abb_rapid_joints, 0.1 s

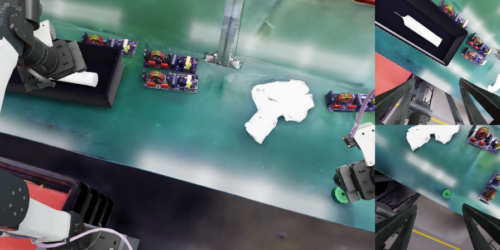R joints -27 88 81 -73 -9 -59, 285 -342 198, 23 7 -97, 54 -84 7, 79. L joints 18 95 94 -73 2 -19, 339 336 228, 27 5 -96, 59 -80 12, 81. Camera 62 -32 799, 37 10 -92, 26 -97 0
T_ROB_R: MoveAbsJ [-26.6,88.4,81.2,-72.7,-9.4,-59.0], vmax, fine, tool0;
T_ROB_R: g_MoveTo 79.4;
T_ROB_L: MoveAbsJ [18.2,94.9,93.9,-73.0,1.9,-19.3], vmax, fine, tool0;
T_ROB_L: g_MoveTo 80.8;

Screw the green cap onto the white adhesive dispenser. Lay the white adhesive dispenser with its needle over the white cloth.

T_ROB_R: MoveAbsJ [-28.2,93.1,78.8,-69.8,-7.6,-70.3], vmax, fine, tool0;
T_ROB_R: g_MoveTo 78.6;
T_ROB_L: MoveAbsJ [19.6,100.6,98.3,-72.2,0.4,-27.8], vmax, fine, tool0;
T_ROB_L: g_MoveTo 79.6;
